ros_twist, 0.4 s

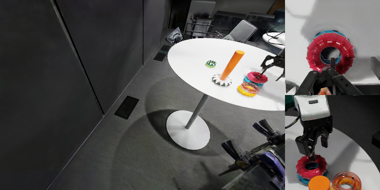R 441 -321 70, -2 1 -100, -96 -28 1, 64. Camera 282 521 452, 62 -29 -73, -42 -91 0

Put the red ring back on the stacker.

twist: {linear: {x: -0.001, y: 0.000, z: -0.028}, angular: {x: 0.00, y: 0.00, z: 0.00}}
gripper: {position: 0.064}
